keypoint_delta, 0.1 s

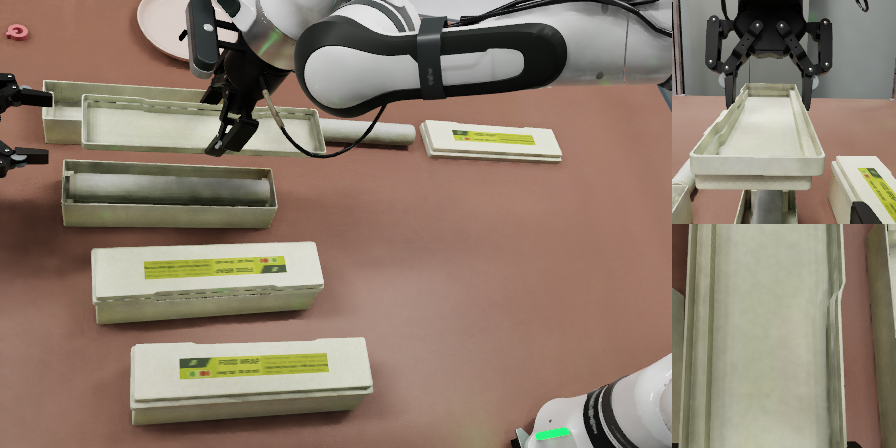R 44 691 579, -28 96 -5, -20 0 98, 80. L -154 704 537, 98 4 17, 17 -1 -98, 89. Camera 892, 27 80 53, 95 -32 0

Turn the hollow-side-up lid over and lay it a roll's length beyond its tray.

R499499501491499539507500461 L498490500503493507497489506
